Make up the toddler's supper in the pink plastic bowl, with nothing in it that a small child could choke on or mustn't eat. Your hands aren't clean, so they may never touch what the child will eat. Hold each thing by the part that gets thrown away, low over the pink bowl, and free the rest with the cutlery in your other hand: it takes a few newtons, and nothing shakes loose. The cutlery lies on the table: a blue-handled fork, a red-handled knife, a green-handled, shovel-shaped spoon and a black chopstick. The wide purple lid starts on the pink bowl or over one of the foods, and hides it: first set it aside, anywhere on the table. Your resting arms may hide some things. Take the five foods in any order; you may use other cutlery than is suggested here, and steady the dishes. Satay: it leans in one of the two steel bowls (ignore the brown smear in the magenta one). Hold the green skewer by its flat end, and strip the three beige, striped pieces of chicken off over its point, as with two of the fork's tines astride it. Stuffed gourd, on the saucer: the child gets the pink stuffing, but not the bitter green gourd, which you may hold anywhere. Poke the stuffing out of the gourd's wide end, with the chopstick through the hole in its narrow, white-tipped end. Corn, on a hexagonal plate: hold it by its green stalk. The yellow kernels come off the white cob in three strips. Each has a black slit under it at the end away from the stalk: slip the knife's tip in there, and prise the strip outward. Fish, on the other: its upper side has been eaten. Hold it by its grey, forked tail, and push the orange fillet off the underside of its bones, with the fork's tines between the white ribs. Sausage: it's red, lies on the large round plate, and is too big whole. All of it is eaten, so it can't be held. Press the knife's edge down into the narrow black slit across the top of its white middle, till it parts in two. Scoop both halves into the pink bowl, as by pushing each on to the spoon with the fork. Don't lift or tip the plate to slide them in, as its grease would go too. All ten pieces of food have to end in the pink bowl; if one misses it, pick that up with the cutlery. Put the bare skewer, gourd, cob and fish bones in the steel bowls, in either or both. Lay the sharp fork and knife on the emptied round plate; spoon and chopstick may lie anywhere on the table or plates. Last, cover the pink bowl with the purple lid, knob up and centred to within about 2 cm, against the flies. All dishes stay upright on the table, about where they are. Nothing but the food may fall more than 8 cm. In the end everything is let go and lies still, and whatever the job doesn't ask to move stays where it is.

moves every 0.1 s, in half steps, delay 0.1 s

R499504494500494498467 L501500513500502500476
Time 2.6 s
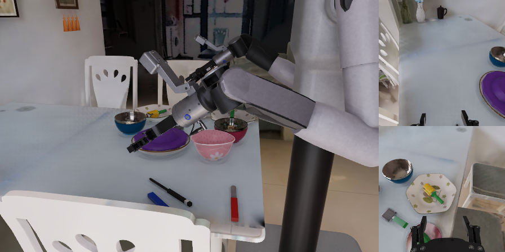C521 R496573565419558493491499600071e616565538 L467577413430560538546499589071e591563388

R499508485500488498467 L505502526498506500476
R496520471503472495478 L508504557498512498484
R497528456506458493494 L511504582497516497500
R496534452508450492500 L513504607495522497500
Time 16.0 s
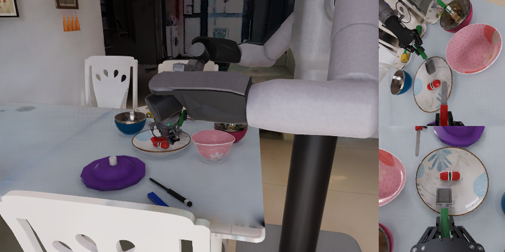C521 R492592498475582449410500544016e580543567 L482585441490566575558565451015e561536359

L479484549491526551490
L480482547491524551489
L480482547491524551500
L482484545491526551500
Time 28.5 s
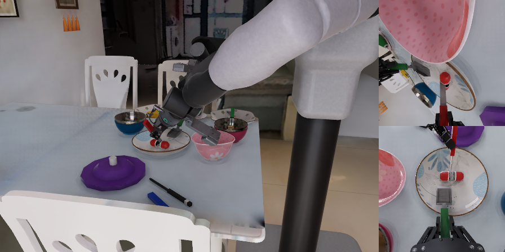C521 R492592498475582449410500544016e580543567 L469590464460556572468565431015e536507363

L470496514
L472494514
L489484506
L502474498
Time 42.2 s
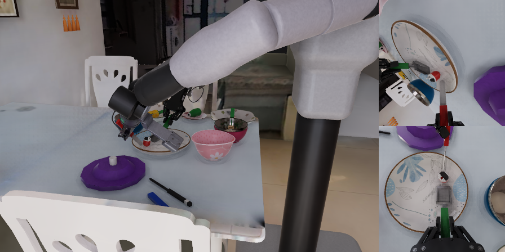C521 R478597496463583459423496563016e568530569 L450590463476558578452563438015e525510379

R492508488 L502504500
R496506491 L502504500
R499502496 L502504500
L502504500
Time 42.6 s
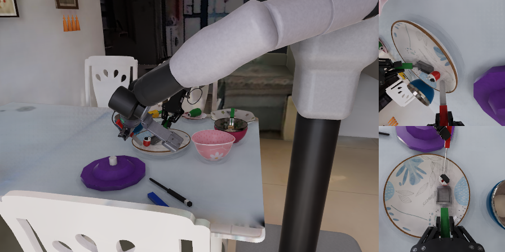C521 R477598495463583459423496563016e567531568 L450590463476558578452563438015e525510379

L502504500
hold
hold
hold
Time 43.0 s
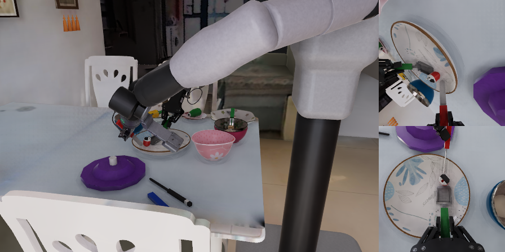C521 R477598495463583459422496563016e567531568 L450590463476558578452563438015e525510379

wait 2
R500502500 L503502505
R500504500500502502490 L508504508
L512504513500500502490
L511504515
L512502513
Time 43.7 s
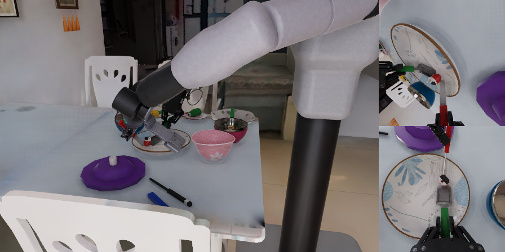C521 R477598494462583460423495563016e567532567 L452591465476558578451562438015e525511379

L513500513
L515498518
L513496517
L511496515
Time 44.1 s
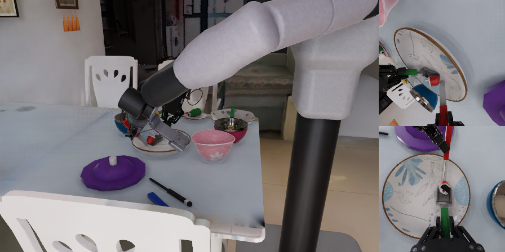C521 R477598494462583460423495563016e567532567 L454592467476559577451562438015e525511378

L511496515
L511496515
L511496515
L505496507
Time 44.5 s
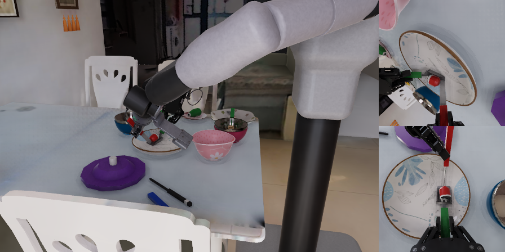C521 R477598494462583460423495564016e567532567 L457592471476559577451562438015e525511378

hold
hold
hold
R502498500497498505490 L495488495
R504498501493498513490 L493480492
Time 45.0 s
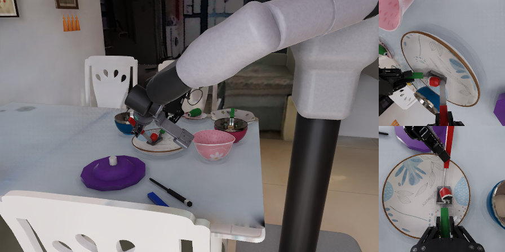C521 R477598494461583459423495563016e568532568 L458591471476558578452562438015e525510377

R505500505490500516490 L490472490
R508502508490500518490 L488468489
R508496512486498515490 L485456486
R506488511483494511490 L485448484
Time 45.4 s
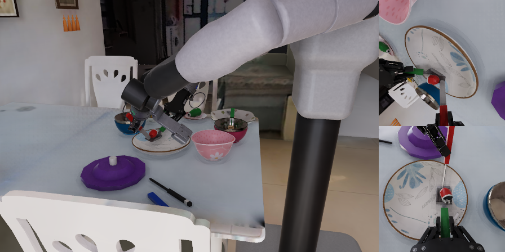C521 R478597494452573452423490563016e574533571 L456586469476559577452562438015e526508376

R501484513484496509490 L485452484
R499486512486498507490 L487460487
R502498509493498503490 L493478494
R501502506 L496488499
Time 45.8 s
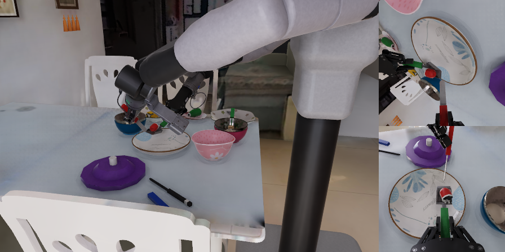C521 R478593495449565443422492561016e579533574 L454579466476559577452562438015e527505374

hold
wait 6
R507496497500494498490 L508500493503496497490
R516490493500490498490 L515502487506492493490
R534476485502476498490 L535504473510484484490
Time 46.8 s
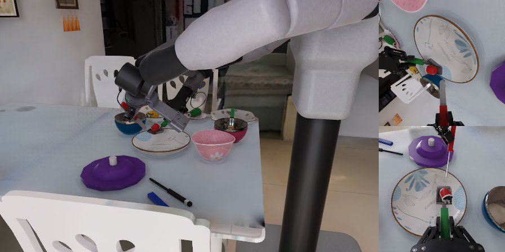C521 R479593496451565442420493560016e579533575 L454577466476558578453563438015e527504373

R553466473503464497490 L554506461514478474490
R560454468503456497490 L571506446518472465490
R566450467503452495490 L581506440519468461490
R560452470503454497490 L585508437519468459490
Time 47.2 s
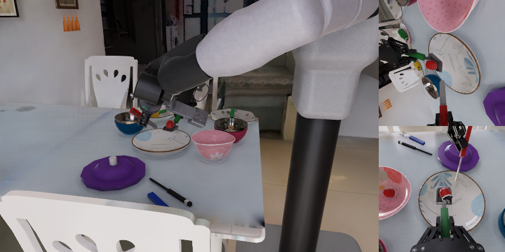C521 R491586490472567432406496535016e577527577 L465577457473554580480578440015e538504361

R553456471503458497490 L588508435519468459490
R553476473503462497490e478496489 L588510433519466459490
R552488470501462496490e477502485 L590510436520466457490
R545496471501468496490 L590510436520466457490
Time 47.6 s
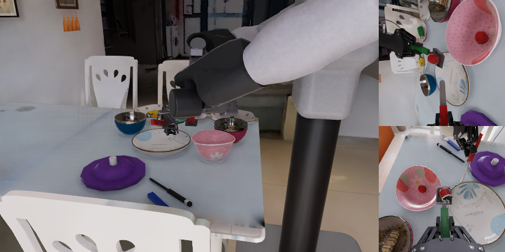C521 R504580485496569428400499505016e573523577 L482577445469550580518586453015e555501348

R536498477504472499490 L588510433519466459490
R527500481520480500490 L588510433519466459490
R516500485536488504490 L588510435520466457490
R511492480546492506490 L578510443518470463490
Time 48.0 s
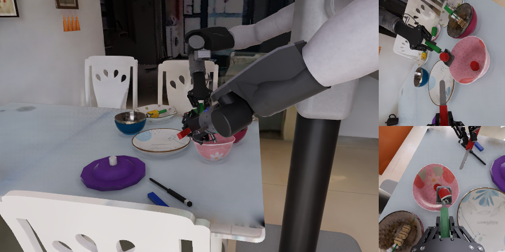C521 R510581482508577437401502489016e567521573 L499577432463548580552581475015e572496342

R504492480552496507490 L568510451515474468490
R503488476551496509490 L548506468509482477490
R504488474549494509490e422426436 L531506478505490485490e514476501
R504488472547494508490e423416422 L514504491504496493490e498484502
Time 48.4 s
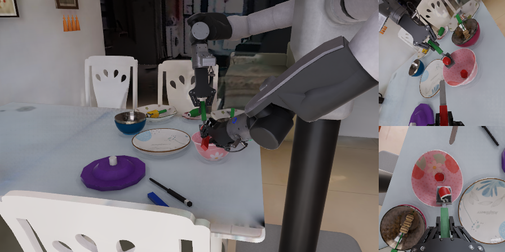C521 R511580480506595469401502489016e555513565 L510578423460548578570571492015e584491340

R501486478549496511490 L509506496
R500488482537496508490 L504502499
R500494484523496505490
R497498493512498503490e484464468
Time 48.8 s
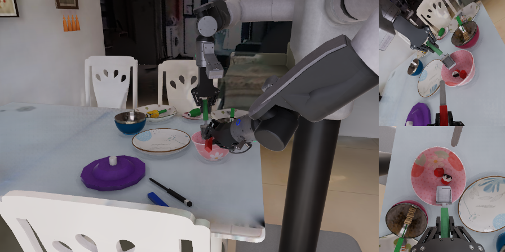C521 R512578476501600497401501488016e543500551 L512579423460548578572569493015e583490340

Re495474487
R495500503
hold
hold
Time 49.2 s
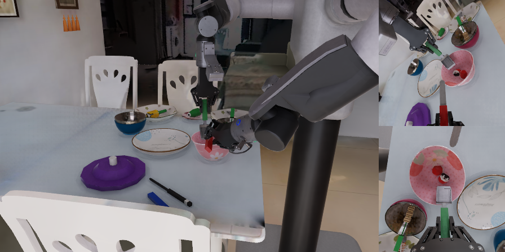C521 R512578475500600500401500487016e541496547 L512579423460548578572569493015e583490340

hold
R502486500
R500470500
R499450504498502502490
R496438507496502501490e511442515
